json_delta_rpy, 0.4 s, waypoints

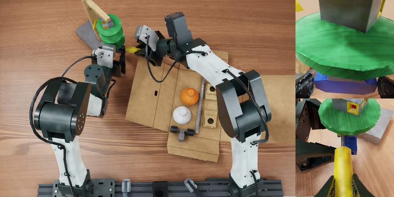R 460 68 107, 22 83 -51, 97 -25 0, 20. L 480 159 78, 95 -25 -20, -25 -97 -1, 64. Camera 20 2 890, 32 4 -95, -1 -100 -5

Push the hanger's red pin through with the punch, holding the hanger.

{"right": {"position": {"x": 0.0, "y": 0.1, "z": 0.0}, "rotation": {"roll": 0.0, "pitch": 0.1, "yaw": 0.0}, "grip": 0.00}, "left": {"position": {"x": -0.9, "y": -1.6, "z": -1.0}, "rotation": {"roll": -0.2, "pitch": 0.1, "yaw": -1.2}, "grip": 0.24}}
